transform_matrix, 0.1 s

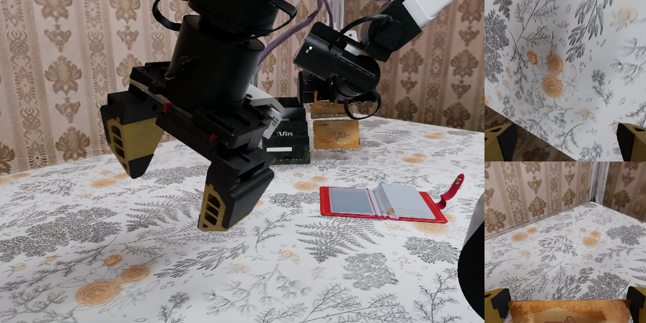R 448 -136 127, 71 -66 -24, -67 -74 3, 85. L 255 367 109, 38 11 -92, -88 -24 -40, 75. Camera -8 536 228, 69 -65 -30, -69 -73 0
right matrix: 0.199 -0.670 0.715 0.448 -0.136 -0.741 -0.657 -0.136 0.970 0.034 -0.239 0.127; gripper: 0.085
left matrix: 0.267 -0.885 0.382 0.255 -0.964 -0.241 0.115 0.367 -0.009 -0.399 -0.917 0.109; gripper: 0.075

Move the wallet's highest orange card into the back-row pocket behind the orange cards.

right matrix: 0.204 -0.665 0.719 0.450 -0.160 -0.747 -0.645 -0.134 0.966 0.016 -0.258 0.126; gripper: 0.082
left matrix: 0.267 -0.885 0.382 0.255 -0.964 -0.242 0.115 0.367 -0.009 -0.398 -0.917 0.109; gripper: 0.076
